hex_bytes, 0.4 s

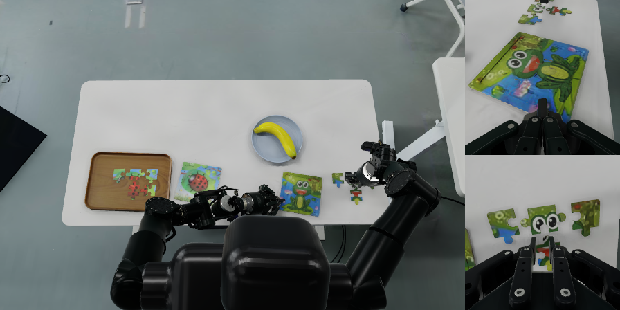R 454 1260 319, 1 100 0, 99 -1 -16, 20. L 178 1278 261, 79 59 19, 23 0 -97, 0. Camera 1296, 0 95 32, 100 0 0

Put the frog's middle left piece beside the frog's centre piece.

75860B7D480C801BB3C447FD8028007F37FE808FFF
